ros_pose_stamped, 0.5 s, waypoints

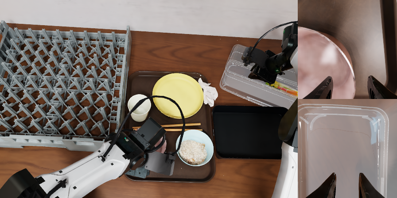R 547 -298 61, 25 29 -92, 92 -37 13, 24. L 206 72 60, 17 -16 -97, -97 14 -19, 37. Camera 15 54 846, 46 2 -89, 7 -100 1
right_pose: {position: {x: 0.5469, y: -0.2980, z: 0.0605}, orientation: {x: -0.806, y: -0.558, z: -0.192, w: 0.050}}
right_gripper: {position: 0.0237}
left_pose: {position: {x: 0.2060, y: 0.0719, z: 0.0597}, orientation: {x: -0.644, y: 0.756, z: -0.117, w: 0.012}}
left_gripper: {position: 0.0367}

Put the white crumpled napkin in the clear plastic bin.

right_pose: {position: {x: 0.5532, y: -0.2991, z: 0.0642}, orientation: {x: -0.801, y: -0.559, z: -0.208, w: 0.052}}
right_gripper: {position: 0.0223}
left_pose: {position: {x: 0.2052, y: 0.0723, z: 0.0484}, orientation: {x: -0.646, y: 0.755, z: -0.115, w: 0.013}}
left_gripper: {position: 0.0358}
